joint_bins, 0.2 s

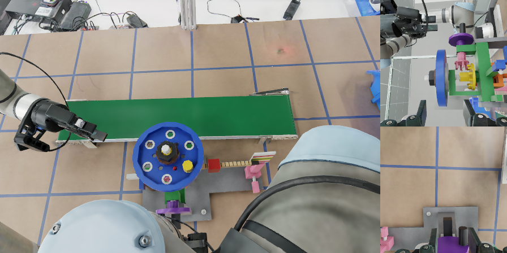R joints 142 -100 101 -92 -91 228, 165 39 337, 0 0 -100, -4 100 0, 40. L joints -65 -115 -98 -154 49 -82, 403 216 289, -40 -91 10, 1 -11 -99, 48. Camera 179 -22 807, 41 3 -91, -2 -100 -5

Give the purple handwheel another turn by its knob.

done
